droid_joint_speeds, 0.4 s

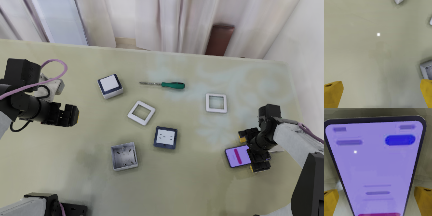R joints -5 99 54 -45 0 68, 274 -331 17, 0 1 -100, -95 -30 0, 94. L joints 3 73 70 -69 1 3, 266 319 201, 32 -1 -95, -1 -100 0, 94. Camera 10 -17 804, 47 3 -88, 11 -99 2

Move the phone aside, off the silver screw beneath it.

[-0.01, 0.01, 0.00, 0.00, 0.00, -0.01, 0.00, 0.00, 0.00, 0.00, 0.00, 0.00, 0.00, 0.00]
